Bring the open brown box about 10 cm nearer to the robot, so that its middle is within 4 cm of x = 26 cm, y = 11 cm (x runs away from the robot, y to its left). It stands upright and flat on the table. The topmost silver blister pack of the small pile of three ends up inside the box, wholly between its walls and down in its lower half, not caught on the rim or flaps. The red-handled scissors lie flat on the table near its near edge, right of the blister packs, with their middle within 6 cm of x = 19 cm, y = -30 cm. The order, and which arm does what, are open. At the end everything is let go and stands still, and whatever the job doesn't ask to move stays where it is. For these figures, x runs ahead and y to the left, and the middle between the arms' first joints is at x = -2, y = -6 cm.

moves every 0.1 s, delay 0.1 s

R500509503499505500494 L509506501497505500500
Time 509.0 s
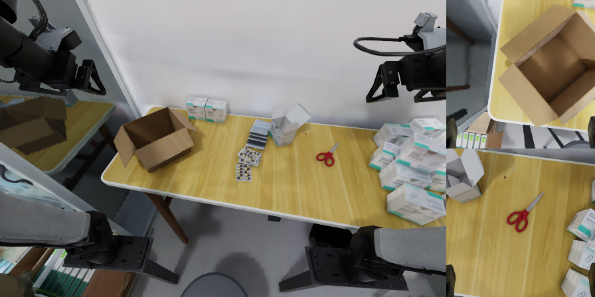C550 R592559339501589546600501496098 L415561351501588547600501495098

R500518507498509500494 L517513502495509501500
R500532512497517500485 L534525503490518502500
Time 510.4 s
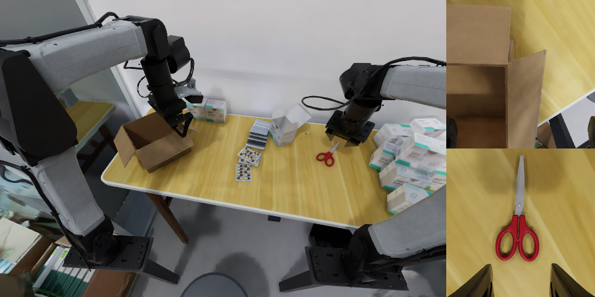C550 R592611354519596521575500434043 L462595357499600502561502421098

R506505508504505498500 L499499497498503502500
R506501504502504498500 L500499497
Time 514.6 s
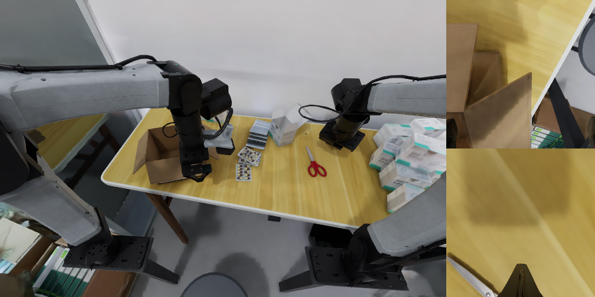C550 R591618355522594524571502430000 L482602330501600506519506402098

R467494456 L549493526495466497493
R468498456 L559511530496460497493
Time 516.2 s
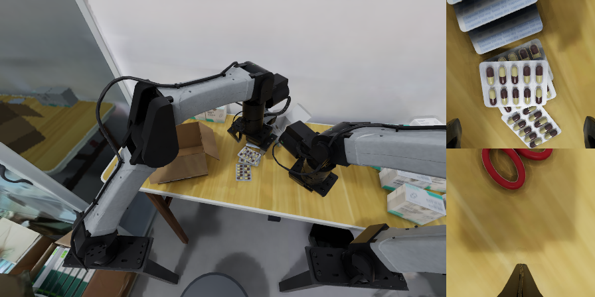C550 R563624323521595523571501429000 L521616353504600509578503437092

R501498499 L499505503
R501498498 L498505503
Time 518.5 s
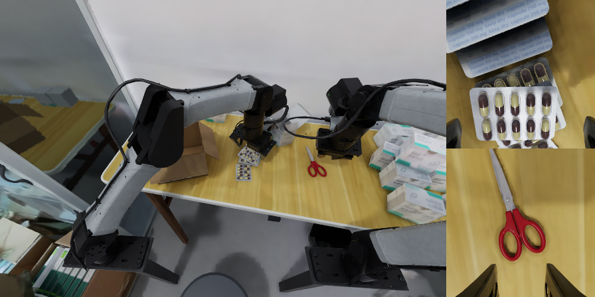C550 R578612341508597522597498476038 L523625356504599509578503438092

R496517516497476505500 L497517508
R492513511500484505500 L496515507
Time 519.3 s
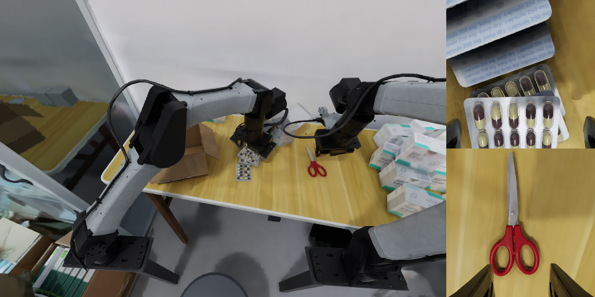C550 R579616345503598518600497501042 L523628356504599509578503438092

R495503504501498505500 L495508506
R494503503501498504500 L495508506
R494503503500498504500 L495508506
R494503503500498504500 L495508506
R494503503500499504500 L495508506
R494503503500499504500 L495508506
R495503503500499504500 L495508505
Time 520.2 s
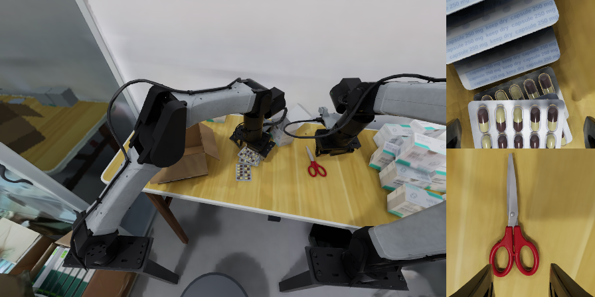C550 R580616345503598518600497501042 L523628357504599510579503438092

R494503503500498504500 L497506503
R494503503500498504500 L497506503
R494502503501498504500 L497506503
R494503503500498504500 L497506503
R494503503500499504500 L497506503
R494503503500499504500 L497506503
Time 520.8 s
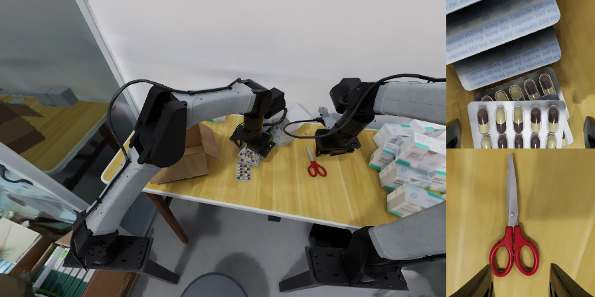C550 R580616345503598518600497501042 L523629357504599510579503438092

R495502503500499504500 L497504502
R495502503500498504500 L498502501
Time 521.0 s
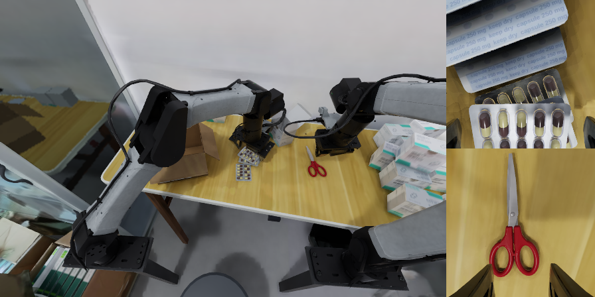C550 R580616345503598518600497501042 L522630358503600509579503439092

R495503503500498504500
R494503503500498504500
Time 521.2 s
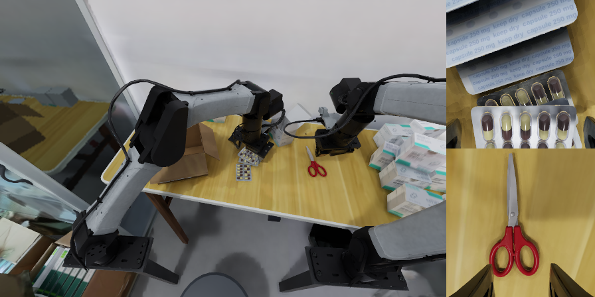C550 R580616345503598518600497501042 L522630358503600509579503439092

R494503503500498504500 L501498500
R494503503500498504500 L501498500
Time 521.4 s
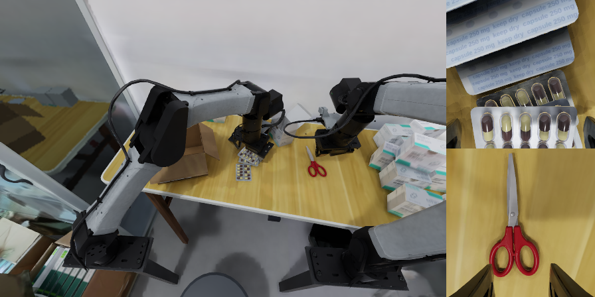C550 R580616345503598518600497501042 L522630358503600509579503439092

R494502503501499504500 L500498500
R494503503500499504500 L500498500
R495503503500499504500 L501498500
R495503503500498504500 L500498500
R495503503500498504500 L500498500
R492516507502498506500 L501498500
R491530512503498507500 L501498500
R489540514504498508500 L501498500
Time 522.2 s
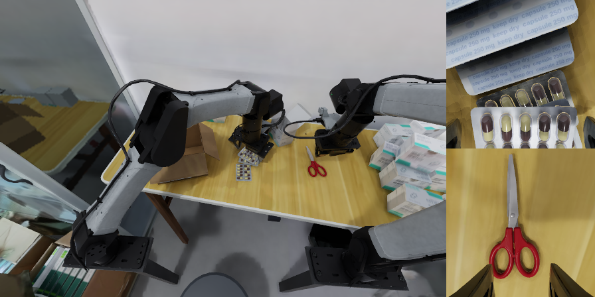C550 R579618346502598518600497501042 L522630358503600509579503439092

R489541518505497508500 L501498500
R490529520507498507500 L500498500
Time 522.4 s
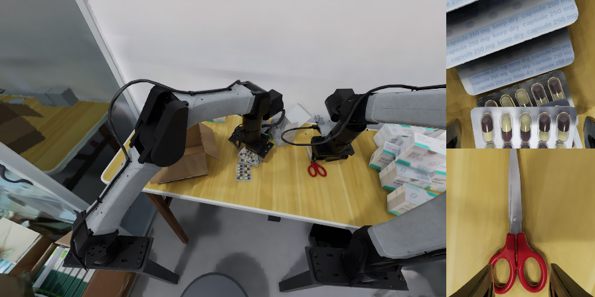C550 R579625345501599516600499501042 L522631358503600509579503439092

R491520521507498506500 L500498500
R492510518506498506500 L500498500
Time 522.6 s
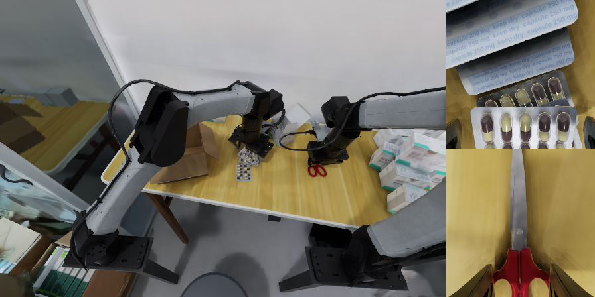C550 R578630347500598518600500501042 L522631358503600509579503439092

R493505513505498506500
R493503508503498505460 L501498500
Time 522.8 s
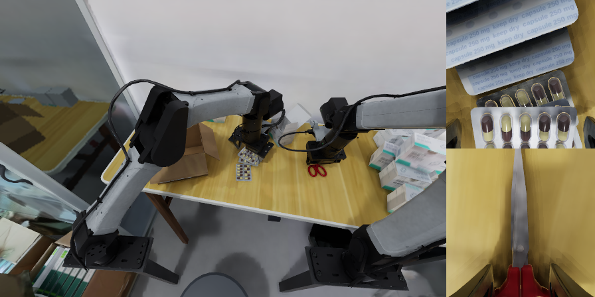C550 R578631349499598520600500501042 L522631358503600509579503439092

R494503505502498505460
R494503504501498505480 L501498500
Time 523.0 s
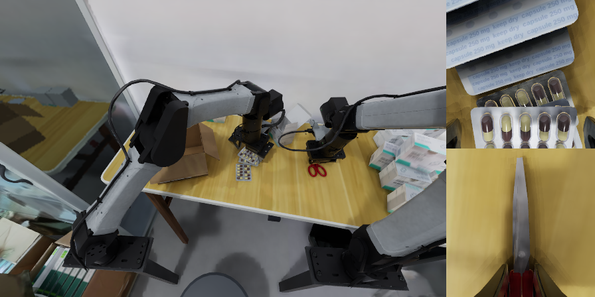C550 R578631350499598521600501501018 L522631358503600509579503439092

R494503503501498505485
R494503503501498505485 L500498500
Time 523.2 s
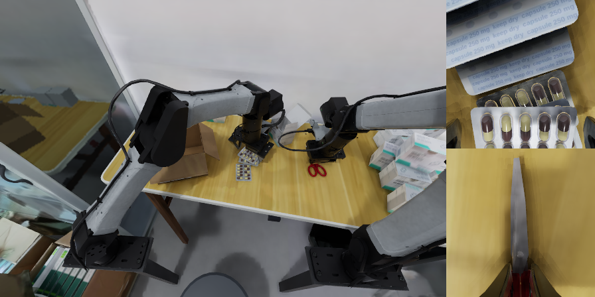C550 R578631350499598522600501501015 L522631358503600509579503439092

R494503503501498505485
R494503503501498505490
R494503503501498505490 L501498500
R494503503501498504490
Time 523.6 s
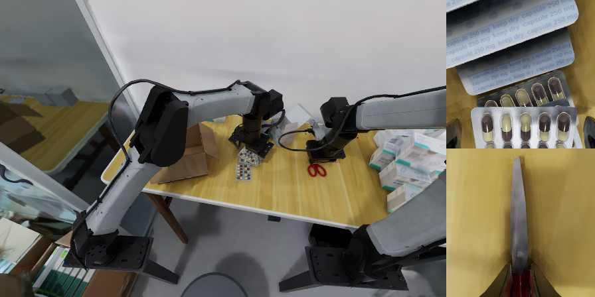C550 R578631350498598522600501502015 L522631358503600509579503439092

R494503503501499504490
R495493500
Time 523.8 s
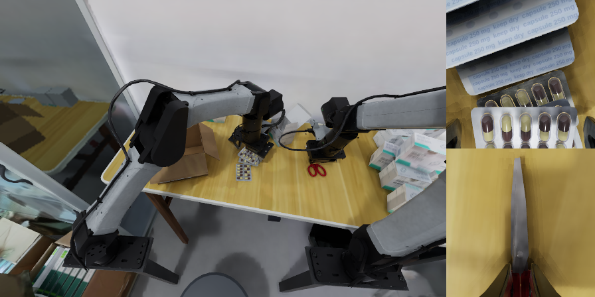C550 R578631350498598522600502502015 L522631358503600509579503439092

R496483497500500502490
R492477487
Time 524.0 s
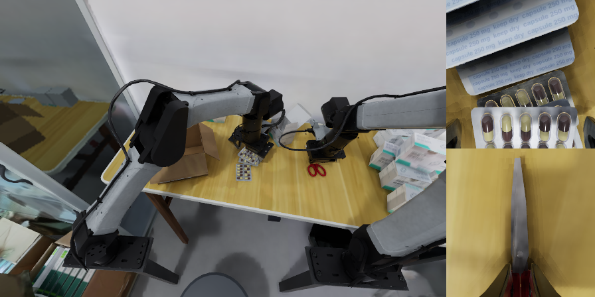C550 R578631350497598522600503502015 L522631358503600509579503439092

R489471478500500500490
R485473469
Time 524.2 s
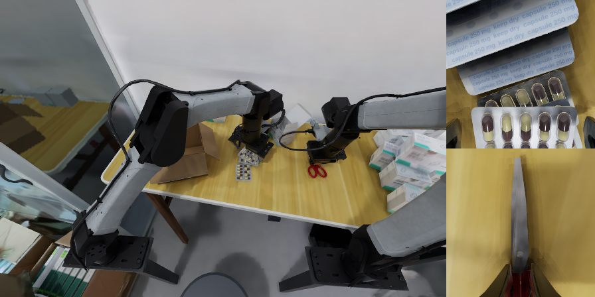C550 R577629348496598521600504502015 L522630358503600509579503439092

R481483459501501498490
R482493452498503497490
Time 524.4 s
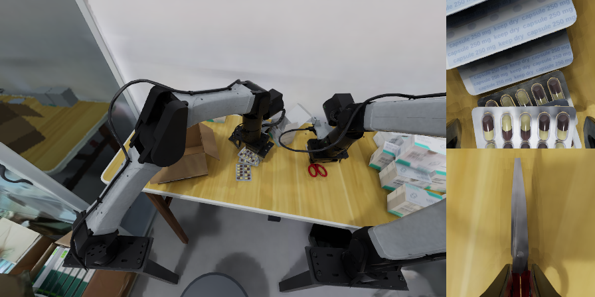C550 R574625344495597523600504504015 L522630358503600509579503439092

R484496453498504497490
R485495457499505497490
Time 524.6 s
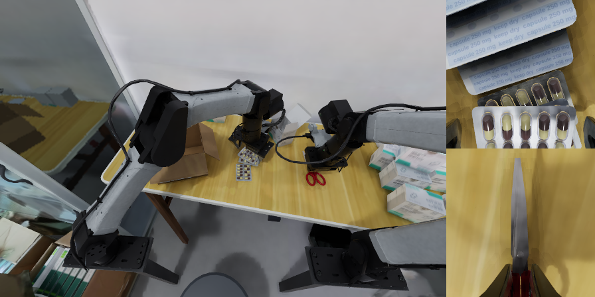C550 R569625336495597522600504506015 L522630358503600509579503439092

R486495458500505497490
R490501467500505497490
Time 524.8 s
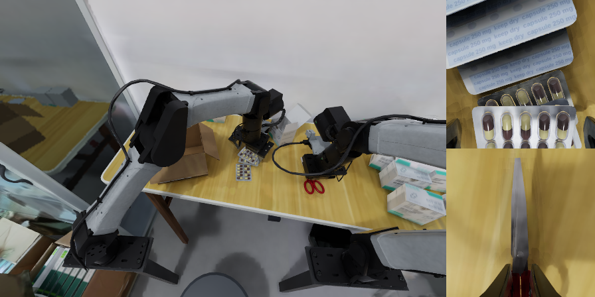C550 R566625329495597522600504506015 L522630358503600509579503439092

R496507476500506497490
R502507487500506497490
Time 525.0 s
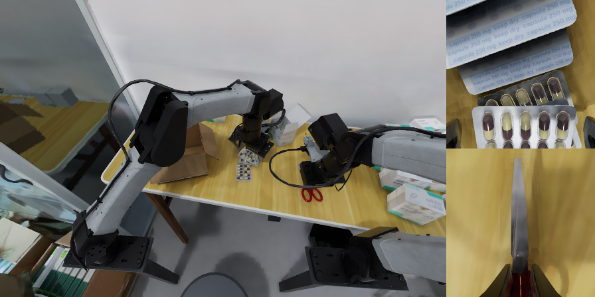C550 R563626324495598521600504506015 L522630358503600509579503439092

R504502496502505497490
R504495503504504498490
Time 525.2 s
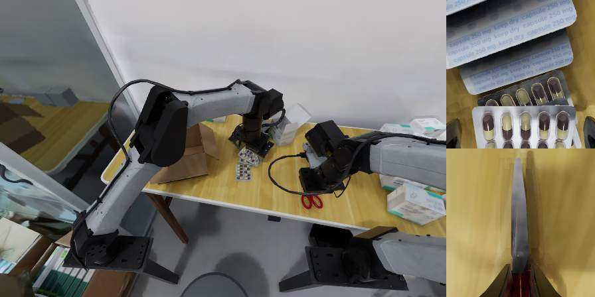C550 R563628321496598518600503504015 L522630358503600509579503439092

R503493505504503498490
R503494504504502498490
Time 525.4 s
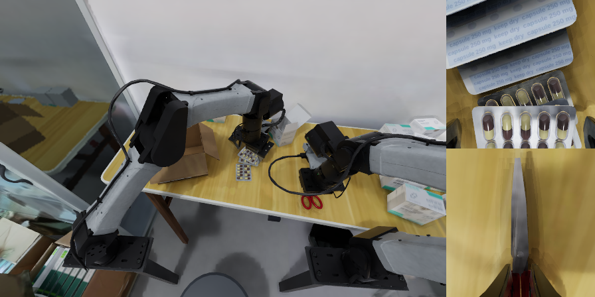C550 R563628321496598519600503503015 L522630358503600509579503439092

R503494504504502497490
R503494504504502497490
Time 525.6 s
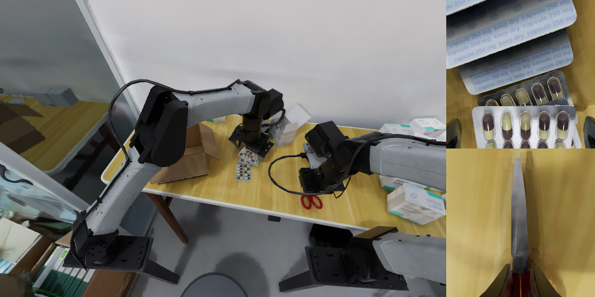C550 R563628321496598519600504503015 L522630358503600509579503439092

R503494503503502498490
R503494503503502498490
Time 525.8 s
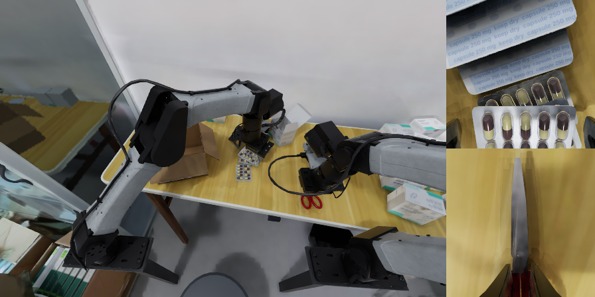C550 R563628321496598519600503503015 L522630358503600509579503439092

R503494503503502498490
R503494503503502498490
R504494503503502498490
R503494503503502498490
R503494503503501498490
R504499503503501498506 L500500500500501500495
R503504503503501498500 L500500500500501500495
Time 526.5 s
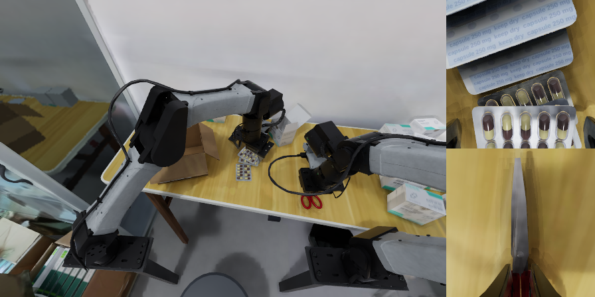C550 R563628321496598519600503502015 L522630358503600509579503439091

R503508503503501498500 L500500500500500500491
R503509503503501498500 L500500500500500500491
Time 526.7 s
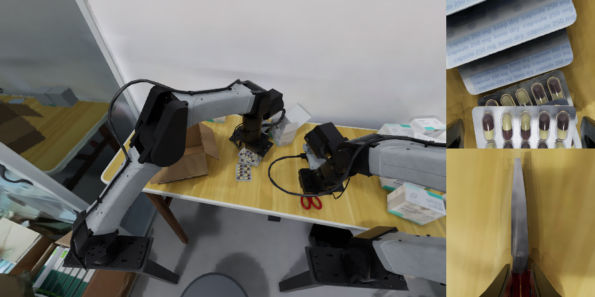C550 R563629321496598520600503502015 L522630358503600509579503439086

R503505505503501498500 L500500500500500500491
R503500506503501498500 L500500500500500500491
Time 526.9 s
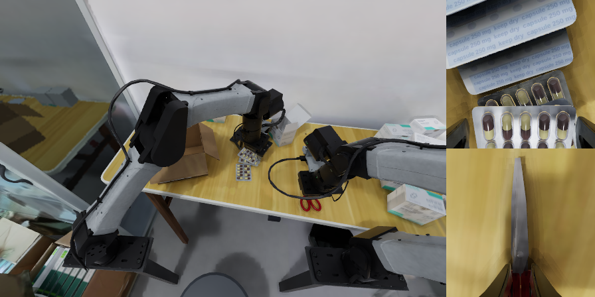C550 R563631320496598520600503502016 L522630358503600509579503439078

R503499505502501498527 L500488500500500500491
R503499503502501497527 L500475500500500500491
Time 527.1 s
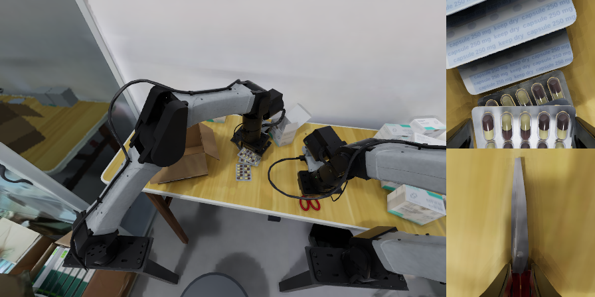C550 R563631321496598521600504502020 L522630358503600509579503439072

R503499501501501497516 L500454500504500497491
R504499500501501497500 L497441498506500495491
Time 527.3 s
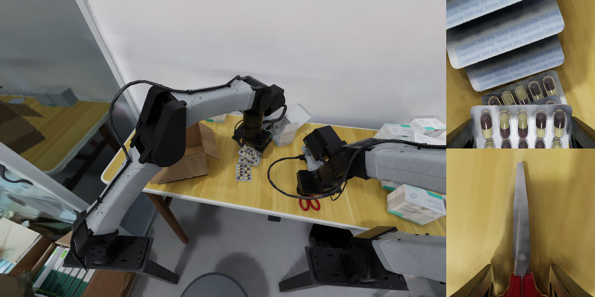C550 R563631322495598521600504503041 L523625359505599511579503439069

R505499500501501497500 L492429495509501494495
R505499500501501497500 L491409497512502490495
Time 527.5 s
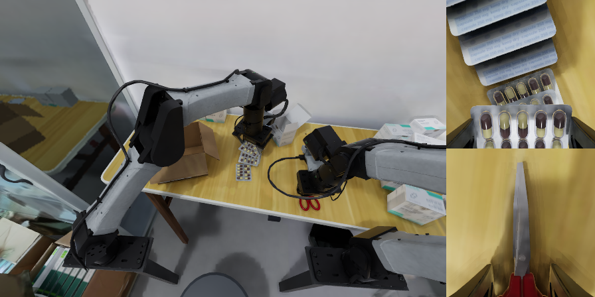C550 R563631322495598521600504502042 L522621359505599512579503439069

R505486500501501497500 L474408496511508490495
R505473500501501497500 L456419492507514493506
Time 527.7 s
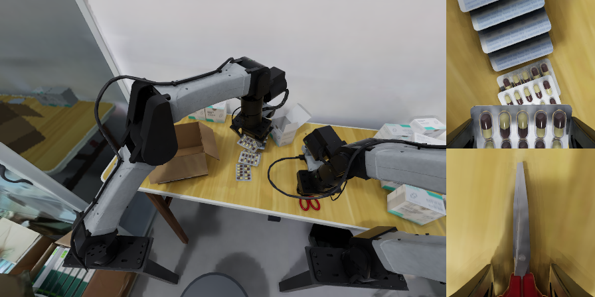C550 R563631321495598521600504502042 L521610359509598517579503439069

R510453503501502497510 L434451486500520500500
R514436508502502497510 L422478488494522505500
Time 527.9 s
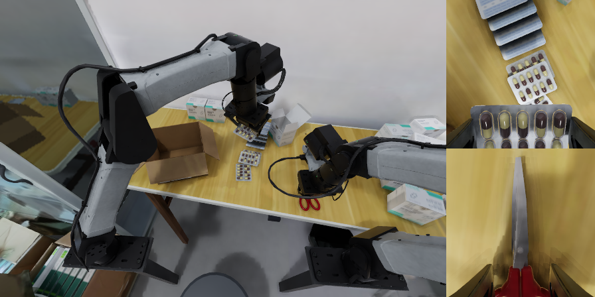C550 R563629321496598520600504502044 L515597357514597520574503433069

R527429509501502497529 L417496487491525509500
R537431506498501496524 L420500483491527510500
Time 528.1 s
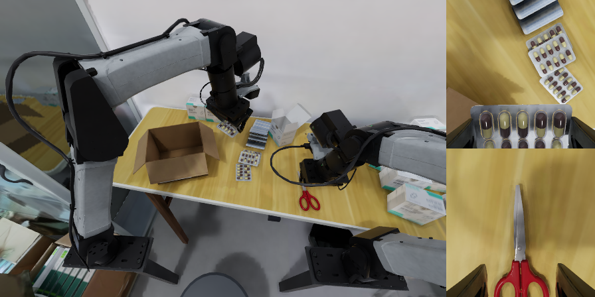C550 R564618325496597524600504500057 L502594357511598516569504427069

R539440501496499497530 L423497479492530509500
R534446498495497497518 L424492478493530508500
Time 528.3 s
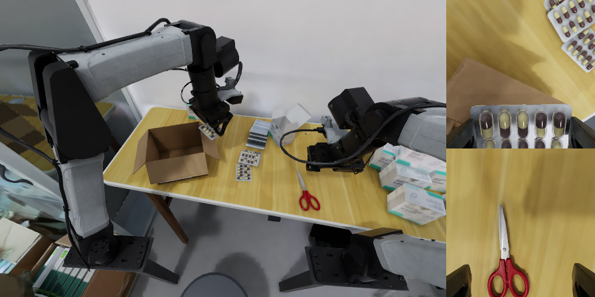C550 R571607329498596527600503496079 L489596356505599509560504420069

R522463493494495498515 L434490480495527507500
R514474492494495498506 L442492482495524506500
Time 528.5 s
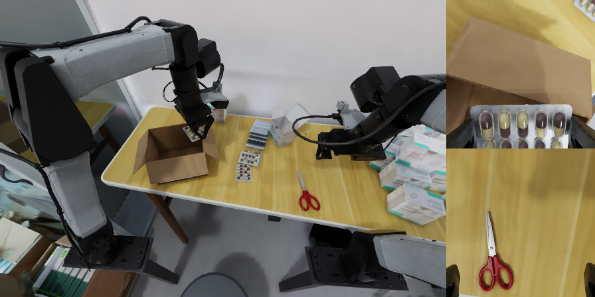C550 R577599331499596527600502495093 L477596354502600505550503413069

R506486490495495499500 L461495485497519504500
R502491492497497499500 L473496488498514503500
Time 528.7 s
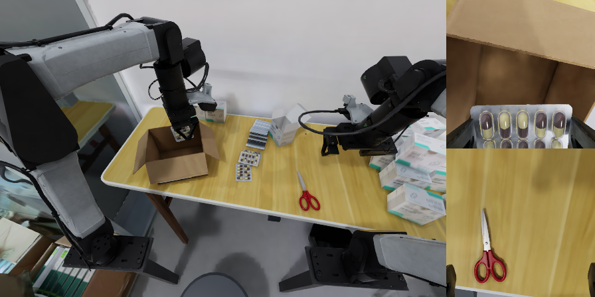C550 R579596330499597524600501497097 L469595352499600503540503409069

R501493494 L485496490499509501500
R500493496 L491495491499505500500
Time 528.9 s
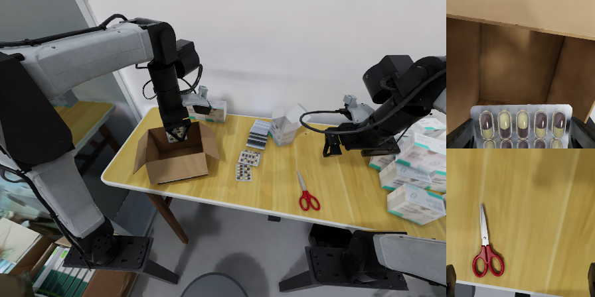C550 R579595329499597522600501499097 L466595352497600501534502406069

R500493497 L493494492
R500493498 L493494492
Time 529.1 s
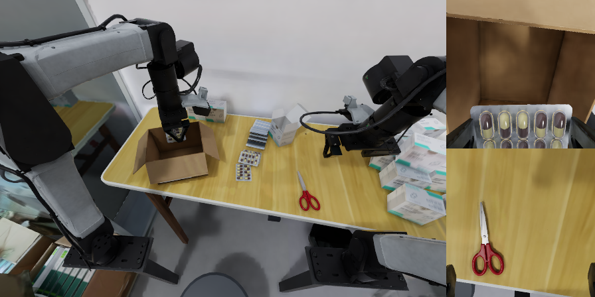C550 R579595329499598522600501499097 L465595351497600501532502405069

R500493498 L494494493
R500493498 L494494493
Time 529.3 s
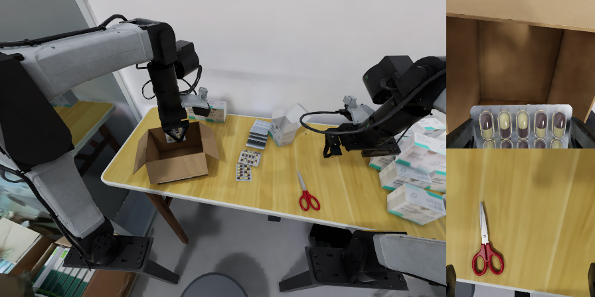C550 R579596329499598522600501499097 L465595351497600501531502405069

R500492498 L494494494
R501493498 L494494494
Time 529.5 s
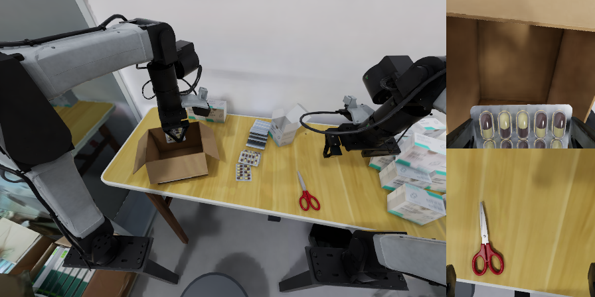C550 R579596329499598522600501499097 L465595351497600501531502405069

R501493499 L494494494
R501493500 L494494493
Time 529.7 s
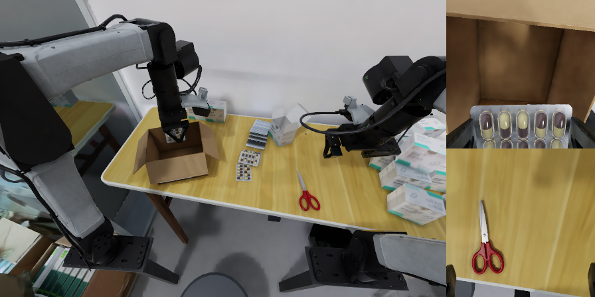C550 R579596328499598521600501499097 L465595351497600501531502405069

R500493500 L494494494
R500493500 L495495494
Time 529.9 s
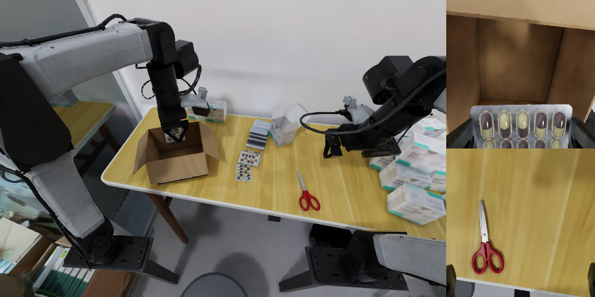C550 R579596328499598521600501499097 L465595351497600501531502405069

R500493500 L496496494
R501493500 L497497494
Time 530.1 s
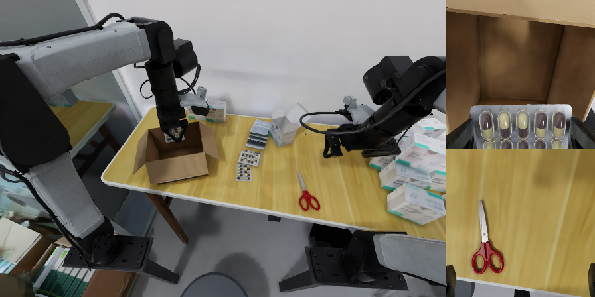C550 R579596328499598521600501499097 L465594351497600501531502405069

R501493500 L497497494
R501493500 L497497494
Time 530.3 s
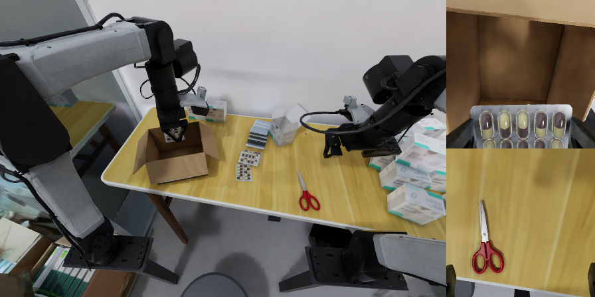C550 R579595328499598521600501499097 L465594351497600501531502405069

R501494499 L497497494
R501495499 L497497494
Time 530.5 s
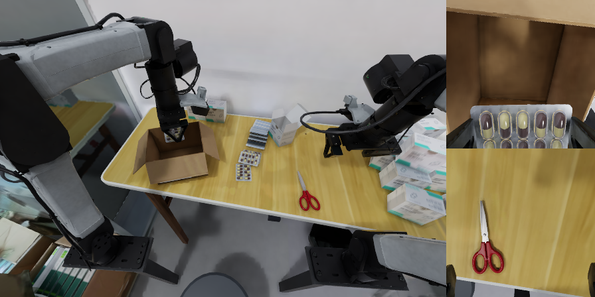C550 R579595328499598521600501499097 L465594351497600501531502405069

R500495500 L497497496
R500495500 L498498497
